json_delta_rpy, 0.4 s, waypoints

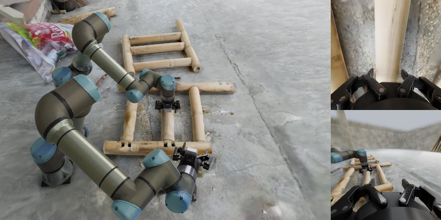R 657 -431 296, 43 84 -34, 89 -45 0, 88. L 616 38 46, 4 25 -97, -99 14 -1, 88. Camera 445 -1007 1119, 10 70 -71, 99 -15 0

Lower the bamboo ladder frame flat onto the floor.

{"right": {"position": {"x": 0.0, "y": 0.0, "z": -0.2}}, "left": {"position": {"x": -0.4, "y": -5.7, "z": 23.9}, "rotation": {"roll": -0.1, "pitch": 0.0, "yaw": 0.0}}}
